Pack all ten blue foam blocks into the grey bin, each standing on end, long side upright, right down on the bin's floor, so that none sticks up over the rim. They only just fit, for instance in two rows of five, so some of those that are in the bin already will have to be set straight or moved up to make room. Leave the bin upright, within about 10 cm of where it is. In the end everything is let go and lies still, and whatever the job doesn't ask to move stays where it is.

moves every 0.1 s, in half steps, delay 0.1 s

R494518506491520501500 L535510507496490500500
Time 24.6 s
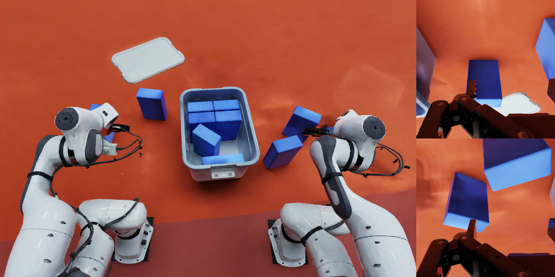C559 R623706384499587549400497503087e603663234 L405708387502588548400500505087e410664237

R487534510484538501500 L569518513490480499500
R484548519477552500500 L604528520484474501500
R482550521476558503500 L609526524483470499500
R479552520475558509500 L614526524485468498500
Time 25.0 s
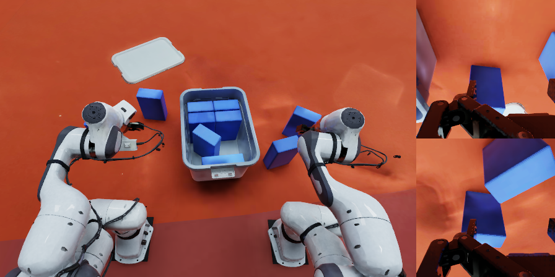C559 R620716386511594534408497539087e595655245 L424713390495592539401500486087e415656245

R476550522476560510500 L613526522485468498500
R479548520478560514500 L610528521483470496500
R478550521481560514500 L611528523483470496500
R478550521483558518500 L614528524485468495500
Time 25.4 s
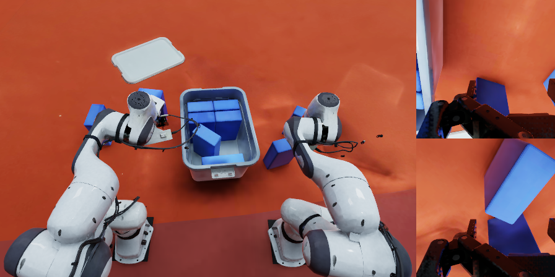C559 R615727390512599512436499577087e590645264 L448720394490596527407500464087e422646261

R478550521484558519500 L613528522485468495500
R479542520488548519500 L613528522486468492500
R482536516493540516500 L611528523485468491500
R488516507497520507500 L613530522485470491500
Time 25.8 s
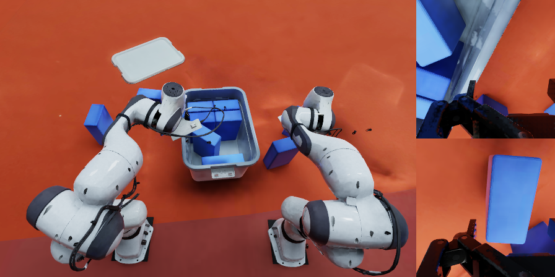C559 R611737393500600500469500595087e591640277 L472726398491599514418501443087e427640282

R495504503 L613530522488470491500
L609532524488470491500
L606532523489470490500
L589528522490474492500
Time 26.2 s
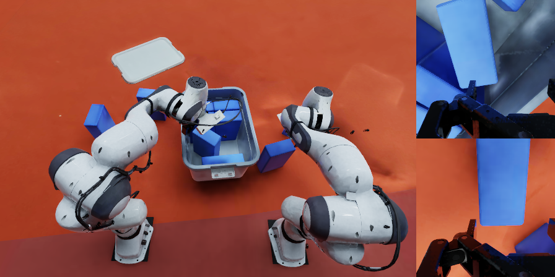C559 R610738393500600500470500595087e592640279 L496733403497600503434500425087e429639304

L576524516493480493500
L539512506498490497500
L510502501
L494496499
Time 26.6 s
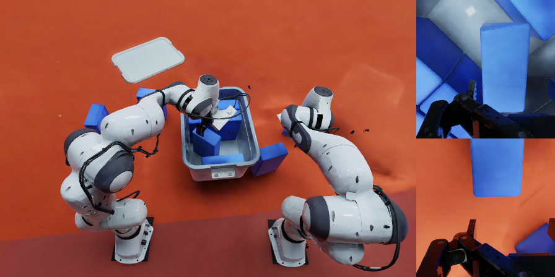C559 R611738393500600500470500595087e592640279 L505737405500600500440500420087e429640317

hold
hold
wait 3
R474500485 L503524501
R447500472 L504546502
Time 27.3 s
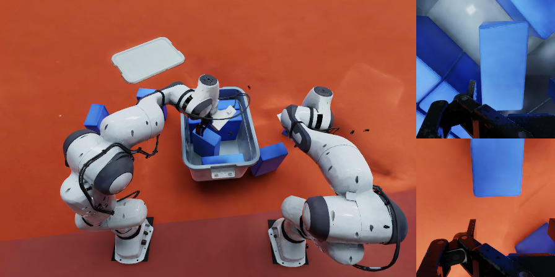C559 R610738393500600499470501595087e591641277 L505737405500600500440500420087e429641318

R418498459 L506566506
R414500457503498501500 L504564507
R427502463 L502552503
R441502469 L501544502
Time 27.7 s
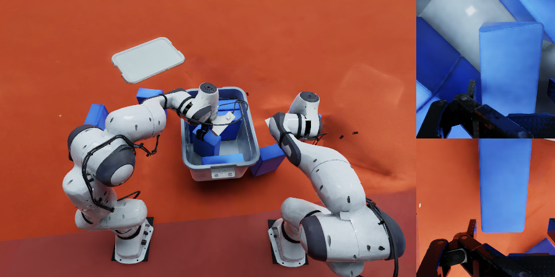C559 R595737385501600500469500595087e589643269 L506749405500600500440500420087e428642322

R470502486 L501524502
R489500497 L501508502
hold
hold
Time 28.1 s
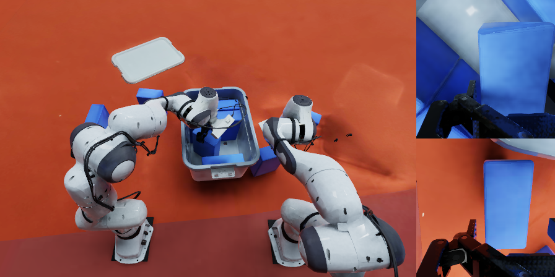C559 R589737382501600500469500595087e588645264 L506754405500600500440500420087e428643325

hold
hold
hold
hold
hold
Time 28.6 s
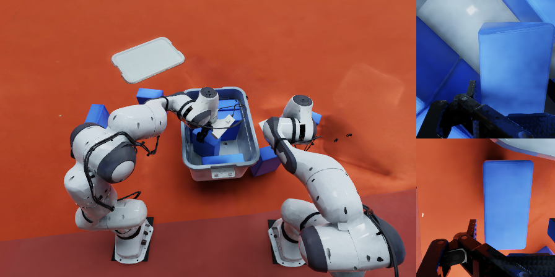C559 R589737382500600500469500595087e588645265 L506754405500600500440500420087e428643325

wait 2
L500498500500498500460
L500498500500498500460
L500500500500500500460
L500500500500500500460
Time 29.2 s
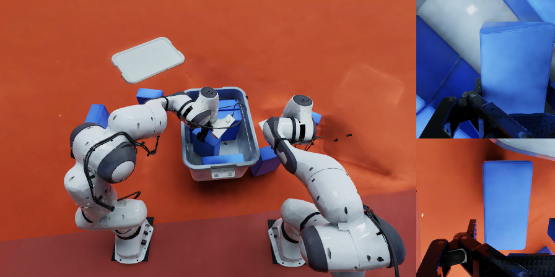C559 R589737382500600500469500595087e588645265 L506753405500600500441500419071e428643324

L498490501500488500460
L496480500501476497460
L494470501502468496460
L493468500503464498490
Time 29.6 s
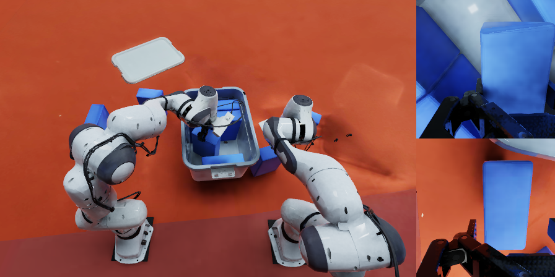C559 R589737382500600500469500595087e588645265 L505750406501600501454502411071e428642322

L490476504503458498490
L491480508505450497490
L485486514506452499490
L487488513507454500490
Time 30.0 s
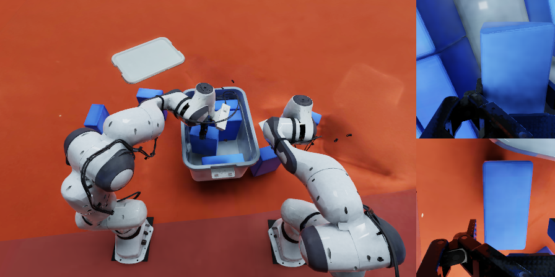C559 R589737382500600500469500595087e588645265 L503746407502600504483504401071e428641318

L490492514506464501490
L491494512506476501490
L495500508503486501490
L497504507503492501490
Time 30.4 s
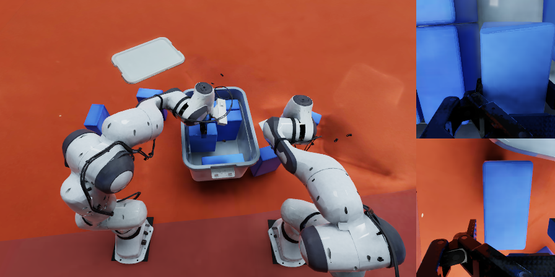C559 R589737382500600500469500595087e588645265 L500745409500600508507508401071e428640317

R500524500 L500514507
R500546500 L501524513
R501566502 L502528518
R499564503 L500524519
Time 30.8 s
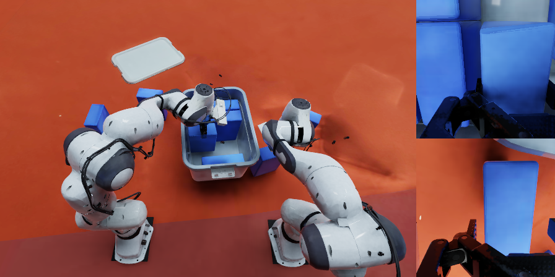C559 R589746382500600500469500595087e589644268 L500749411499600508509508401071e428641320

R499552503 L501518513
R501544502 L502518511
R500522500 L503512508
R500506500 L503504505
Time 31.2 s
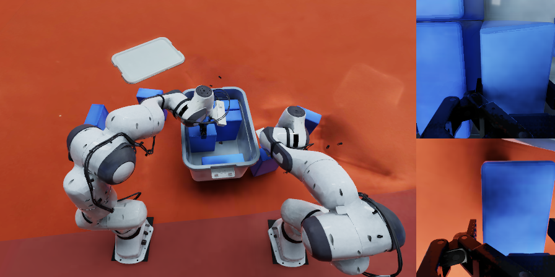C559 R589754382500600500469500595087e590642272 L500753413499600508509508401071e428642323

hold
hold
hold
hold
hold
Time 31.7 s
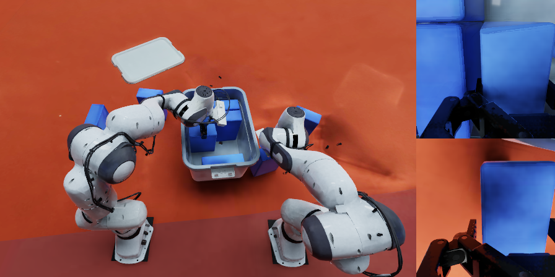C559 R589754383500600500469500595087e590642272 L500753413499600508509508401071e428642324

hold
hold
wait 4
R500500500500500500460 L498500501500500500514
R500500500500500500460 L498500501500500500506
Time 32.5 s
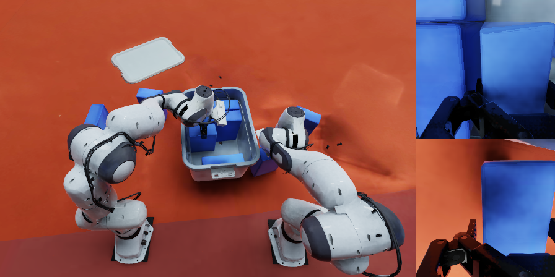C559 R589754382500600500469500595085e589642272 L500753413499600509509509401071e428642324

R500500500500500500460 L500500500500500500506
R500500500500500500460 L502502496
R501478502500500500460 L505476492
R504456502500502500460 L502452492
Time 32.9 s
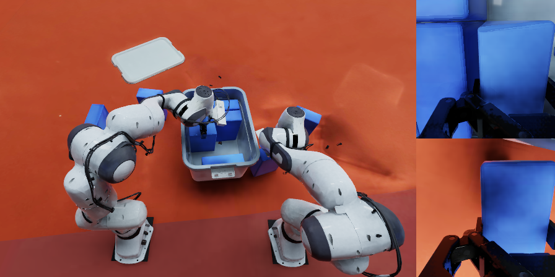C559 R589754383500600500469500595071e589643270 L500752414499600509510509401077e428642322

R511416510501504497460 L496422493
R518396514501504494490 L491414494
R520384521503506493490 L471428513496502498500
R518386524502508492490 L452442530495504496500
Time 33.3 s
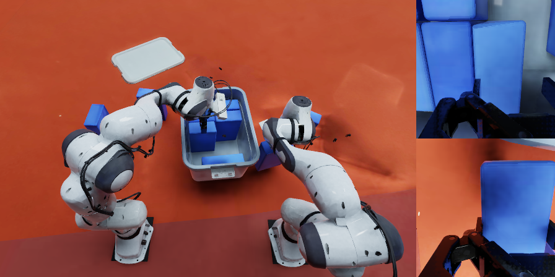C559 R591733386503600502473498596071e587645267 L498736414499600509509509401077e427640317

R508386528502508492490 L427464553496506493500
R497384530502508492490 L416474562497508492500
R488384531502506492490 L407486567497508492500
R485386533503506489490 L409492570496508493500
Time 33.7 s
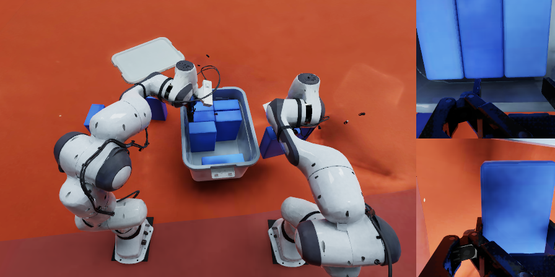C559 R591709391509599505477497597071e586644269 L480730428505600507505507400077e424640318

R476388534502508492490 L417500571496508493500
R472390534502508492490 L416504573495508492500
R460398534501508494490 L412506571495506492500
R451406535502508496490 L414508570496506493500
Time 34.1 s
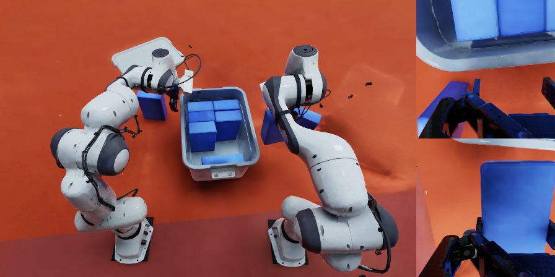C559 R585689397514599507482496598071e586642275 L462731442509599505501505400077e420642326

R428434533501506502490 L417510571497508492500
R416456531501506506490 L415510572497508492500
R399486530499504510490 L412510574496508493500
R391496530500504512490 L414510574496508493500
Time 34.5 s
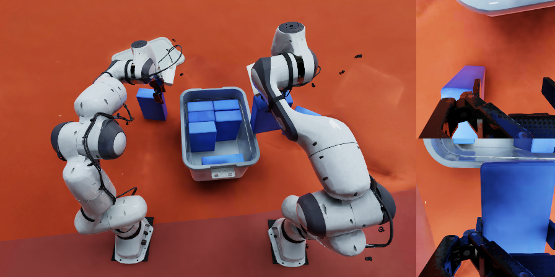C559 R569677403512599508485494599071e589640287 L443734457514599503496503400077e413648338

R390512528501504513490 L418510572496508493500
R393518529501504513490 L417508571496508493500
R412524524500504512490 L429506560496506493500
R427522522502502511490 L443504552497504495500
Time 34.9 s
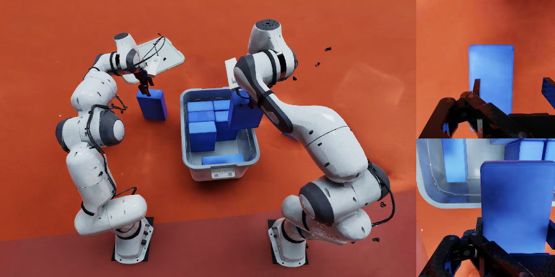C559 R543681409501600507489493599071e591639297 L422738474520598499491501400077e406660353

R469510515 L474498526
R492502505 L497494507
R505496504 L508492495
R504496502 L502496496
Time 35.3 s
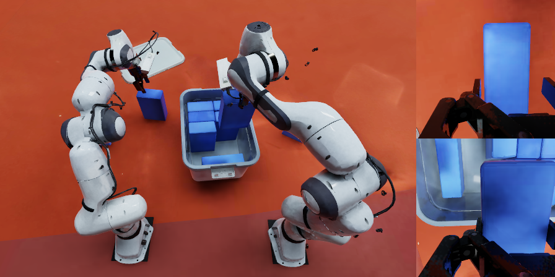C559 R538683410499600508489492599071e593639301 L419738477521598498490500401077e404666358

R504496502
R504498502
L503498498
L503498498
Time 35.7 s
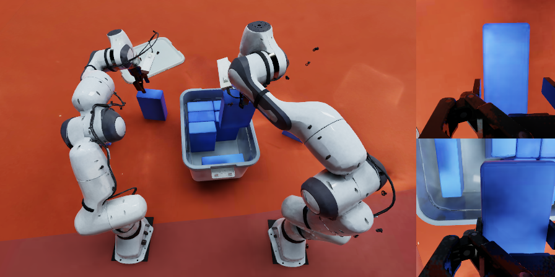C559 R539682410499600508489492599071e593639301 L419738477520598498490500401077e404665358

hold
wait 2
R501526502499502498490
R501552502500502496490
R500572504500500493490
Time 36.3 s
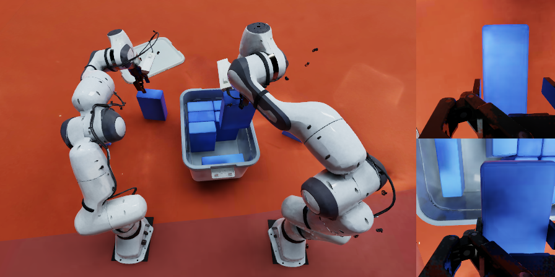C559 R539687410500600507490493599071e592639300 L419738477521598498490500401077e404665358

R499568503503502493490
R499576503
R498588504
R496598505
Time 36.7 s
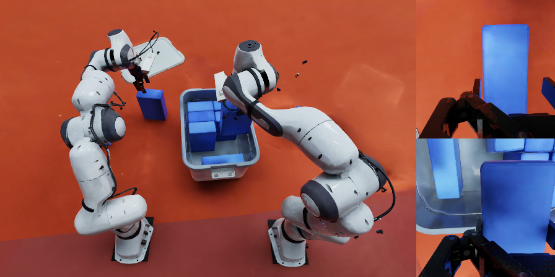C559 R539702411504600508490492599071e592639300 L419738477521598498490500401077e404665358

R495594508
R495594510
R494596513
R494596513
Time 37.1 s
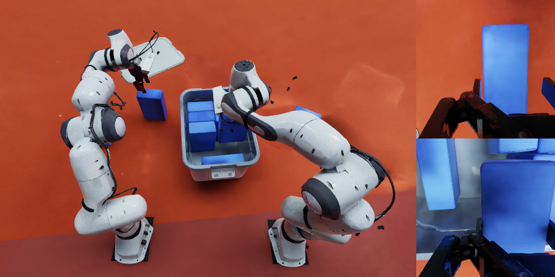C559 R538725412503600508490492599071e594639304 L419738477521598498490500401077e404665358

R496596512
R498584508
R497574507
R498550508
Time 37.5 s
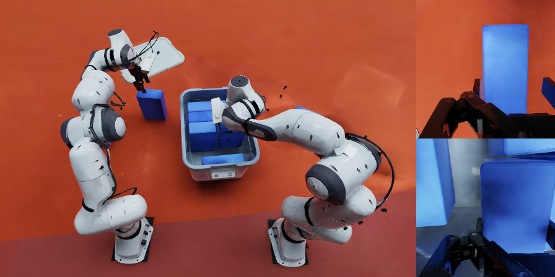C559 R537743414503600508490492599071e598640313 L419738477521598498490500401077e404665358

R496536509
R498524515
R497524518
R498524515
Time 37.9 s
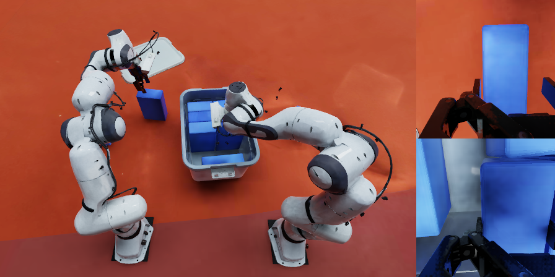C559 R536750416503600508490492599071e601642320 L419738477521598498490500401077e404665358

R500524512
R500512507
R499502503
hold
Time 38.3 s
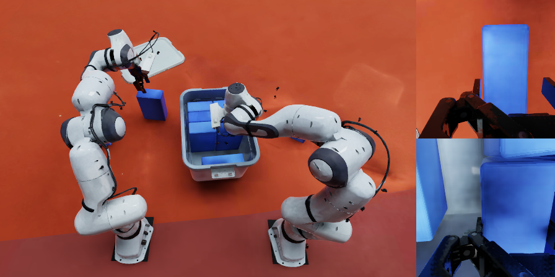C559 R536753417504600508490492599071e602643324 L419738477521598498490500401077e404665358

hold
hold
hold
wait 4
R501502502500500500514
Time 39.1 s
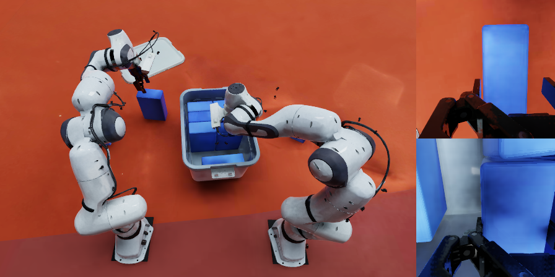C559 R536753417503600508490492599071e602643324 L419738477521598498490500401077e404665358

R501502502500500500506
R500502500500500500506
hold
R501472497
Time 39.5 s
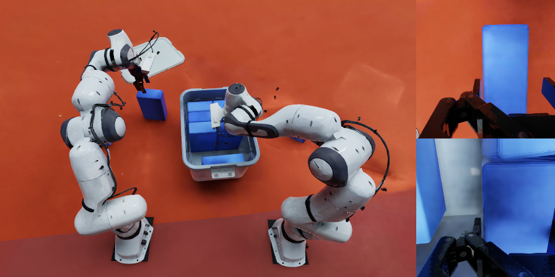C559 R536754418503600509490492599077e602642323 L419738477521598498490500401077e404665358

R501446494
R500420486
R498418478496500498500
R489440460491498496500
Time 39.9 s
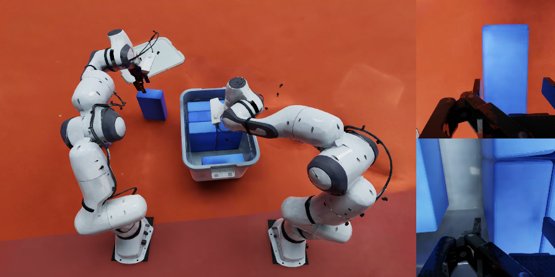C559 R536740416504600509491492599077e599641317 L419738477521598498490500401077e404665358

R481462446486498497500
R468502421482498494500
R459522403479498489500
R452548396477498489500
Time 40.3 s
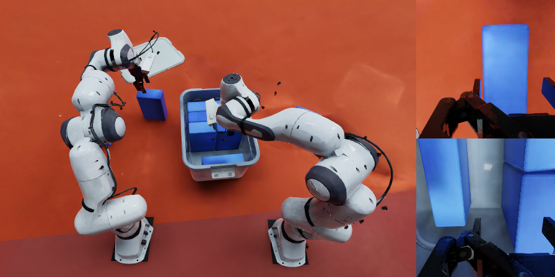C559 R529738400509600496489505599077e596640314 L419738477521598498490500401077e404665358

R451558406477498489500
R456572417477498489500
R451574422477498489500
R459562438480498491500
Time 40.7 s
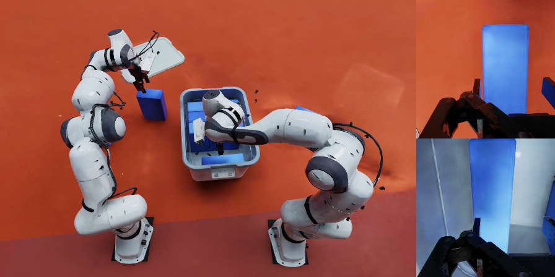C559 R519753380517596480488523597077e596644325 L419738477521598498490500401077e404665358

R468550452486498492500
R484522477492500495500
R496504493
R503492505
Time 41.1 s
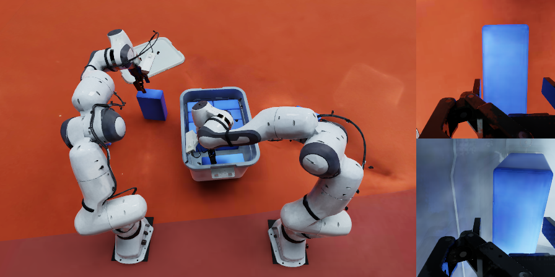C559 R514759374521594473489529595077e595649334 L419738477521598498490500401077e404665358

R502496499
R500498496
R501498497
hold
